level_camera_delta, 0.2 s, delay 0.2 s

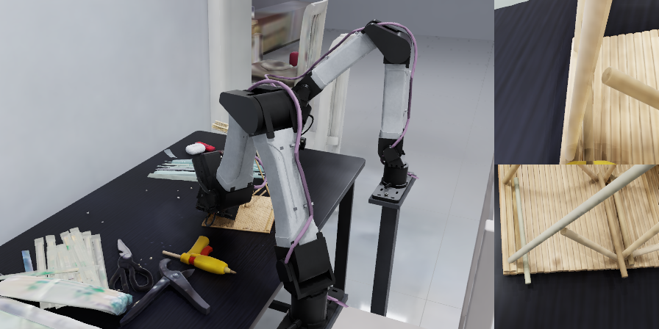R 77 550 1267, -40 67 -63, -92 -23 33, 37. L -69 605 1160, -2 49 87, 95 28 -14, 2. Camera 625, 0 40 92, 100 0 0

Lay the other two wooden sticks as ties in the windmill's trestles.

R501501500500500500501 L503497501501503501498
